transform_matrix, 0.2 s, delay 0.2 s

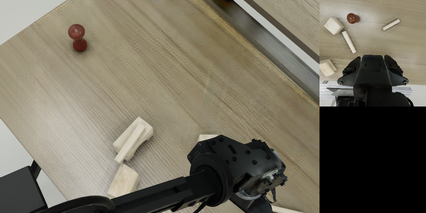R 269 -81 90, -8 -6 -100, 11 -99 5, 50. Camera 93 -127 750, 28 31 -91, 74 -67 0
matrix: 0.991 0.111 -0.077 0.269 0.107 -0.993 -0.056 -0.081 -0.083 0.048 -0.995 0.090; gripper: 0.050

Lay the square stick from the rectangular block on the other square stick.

matrix: 0.974 0.224 -0.030 0.251 0.223 -0.974 -0.027 0.044 -0.036 0.019 -0.999 0.083; gripper: 0.036
